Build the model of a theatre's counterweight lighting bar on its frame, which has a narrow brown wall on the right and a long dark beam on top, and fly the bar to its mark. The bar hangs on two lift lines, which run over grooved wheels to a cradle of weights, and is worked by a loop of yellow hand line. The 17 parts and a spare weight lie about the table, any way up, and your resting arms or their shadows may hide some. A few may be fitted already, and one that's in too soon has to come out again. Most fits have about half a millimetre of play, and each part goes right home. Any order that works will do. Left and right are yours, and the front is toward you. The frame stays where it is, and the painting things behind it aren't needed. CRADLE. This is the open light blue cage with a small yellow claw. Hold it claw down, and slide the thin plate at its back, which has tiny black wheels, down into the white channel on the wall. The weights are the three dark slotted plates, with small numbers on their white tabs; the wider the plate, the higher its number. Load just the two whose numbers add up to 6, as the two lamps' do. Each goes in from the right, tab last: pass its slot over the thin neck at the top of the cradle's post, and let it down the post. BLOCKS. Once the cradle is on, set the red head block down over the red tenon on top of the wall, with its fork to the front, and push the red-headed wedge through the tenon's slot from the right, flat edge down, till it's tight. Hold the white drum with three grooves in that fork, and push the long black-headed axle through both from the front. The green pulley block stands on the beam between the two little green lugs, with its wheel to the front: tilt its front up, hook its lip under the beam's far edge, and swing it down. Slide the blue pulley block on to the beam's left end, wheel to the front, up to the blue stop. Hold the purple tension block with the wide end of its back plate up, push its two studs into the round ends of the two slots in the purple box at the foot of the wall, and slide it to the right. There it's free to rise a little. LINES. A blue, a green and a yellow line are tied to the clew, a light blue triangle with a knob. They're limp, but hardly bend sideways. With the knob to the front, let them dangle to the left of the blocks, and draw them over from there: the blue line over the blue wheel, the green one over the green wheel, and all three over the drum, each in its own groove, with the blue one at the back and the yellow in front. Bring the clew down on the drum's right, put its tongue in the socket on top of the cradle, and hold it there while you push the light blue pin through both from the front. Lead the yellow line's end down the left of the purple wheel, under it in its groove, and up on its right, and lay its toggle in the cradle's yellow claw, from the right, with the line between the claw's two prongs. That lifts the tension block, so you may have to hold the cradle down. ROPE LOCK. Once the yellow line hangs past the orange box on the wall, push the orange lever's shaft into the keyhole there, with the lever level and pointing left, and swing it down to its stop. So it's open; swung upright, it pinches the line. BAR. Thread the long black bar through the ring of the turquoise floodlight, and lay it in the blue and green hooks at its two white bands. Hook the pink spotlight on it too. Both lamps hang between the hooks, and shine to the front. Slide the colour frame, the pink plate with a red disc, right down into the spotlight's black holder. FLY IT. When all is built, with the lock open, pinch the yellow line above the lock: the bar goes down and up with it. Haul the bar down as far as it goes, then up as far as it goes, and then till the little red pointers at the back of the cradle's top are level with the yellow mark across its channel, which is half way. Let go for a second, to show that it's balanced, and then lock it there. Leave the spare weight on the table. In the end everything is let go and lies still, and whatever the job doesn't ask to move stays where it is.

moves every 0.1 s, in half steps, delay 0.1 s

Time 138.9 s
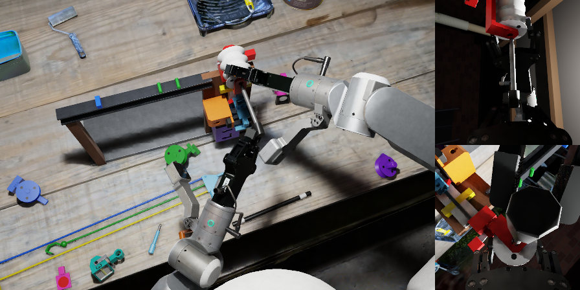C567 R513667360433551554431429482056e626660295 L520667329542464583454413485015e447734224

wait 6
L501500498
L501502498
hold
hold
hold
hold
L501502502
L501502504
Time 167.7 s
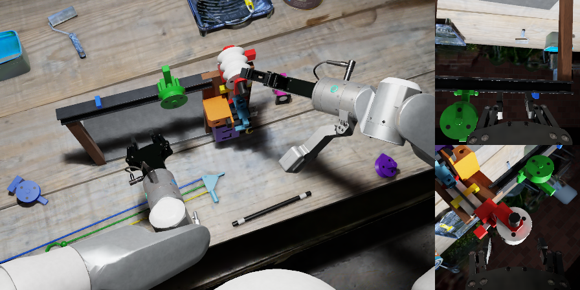C567 R521661355433551554431430481066e631660289 L462693335467553578409505458031e432613245

L468534488493492494500
L467532490493492494500
L453542488490490493500
L442554485488488492500
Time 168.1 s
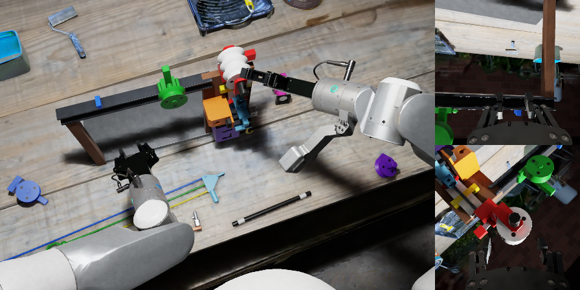C567 R521661355433551554431430481066e631660289 L454701333465558573412507452031e426616244

L466534490493494494500e463530497
L463534491493494494500e457536496
L453544488490490491500
L441552487488486490500
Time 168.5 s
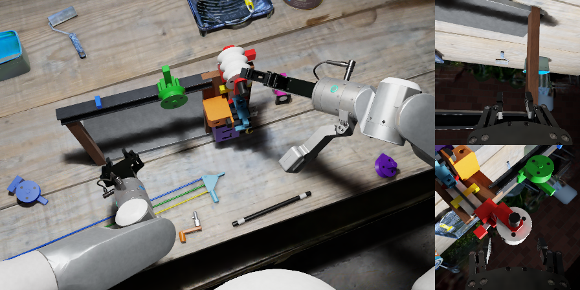C567 R521661355433551554431430481066e631660289 L445708331463564568415508447031e419622243

L463532491492492493500
L463532491492492493500e461540490
L451542489490490493500e452552486
L442554485486486490500
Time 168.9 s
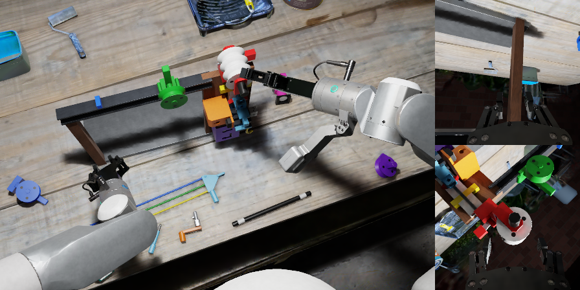C567 R521661355433551554431430481066e631660289 L436715329462569561419508441031e413628241

L465532492492492493500
L462532493493492494500
L451542489490490491500e465546483
L439550486486486490500e460558480
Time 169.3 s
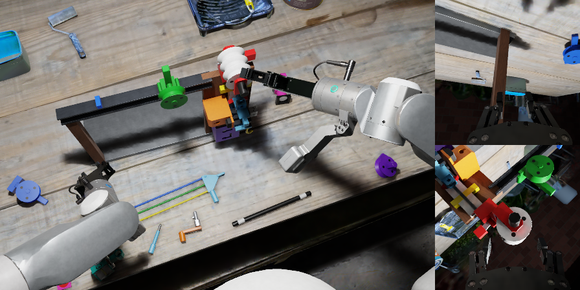C567 R521661355433551554431430481066e631660289 L427722328462575555423508436031e408634239

L463532491492490491500
L465530492492492493500
L452538492488490490500
L439548488486486490500e479542487
